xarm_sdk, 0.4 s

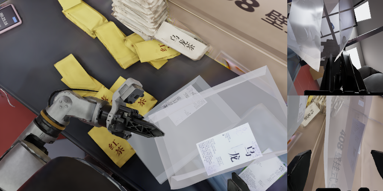R 190 -150 181, 58 81 0, -33 23 91, 82. L 184 11 164, 23 -92 32, -31 24 92, 2. Camera 103 -12 697, 23 17 -96, 59 -81 0
right.set_servo_cartesian([189.9, -150.5, 181.5, 90.0, 23.9, 144.5])
right.set_gripper_position(850)
left.set_servo_cartesian([184.4, 10.8, 164.0, 71.0, -13.3, 18.8])
left.set_gripper_position(19)

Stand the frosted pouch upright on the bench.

right.set_servo_cartesian([192.6, -154.0, 181.6, 90.1, 24.4, 143.8])
left.set_servo_cartesian([185.8, 12.5, 166.7, 70.4, -13.8, 19.0])
left.set_gripper_position(0)
